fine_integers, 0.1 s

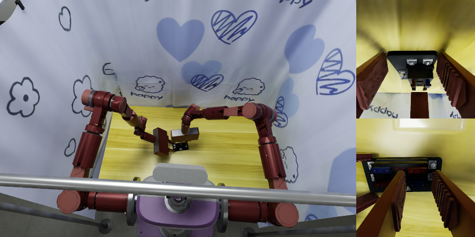R 416 -17 46, 0 1 -100, 20 -98 -1, 25. L 396 49 17, 10 -63 -77, 99 17 -1, 50. Camera -119 4 1270, 50 2 -86, 7 -100 2
41626,-1700,4630,-31193,-3190,-4,2461,39567,4852,1736,16418,19508,-6073,4950

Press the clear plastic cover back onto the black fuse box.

43150,-1641,6254,-31191,-3206,38,6665,39564,4850,1737,16432,19486,-6070,740
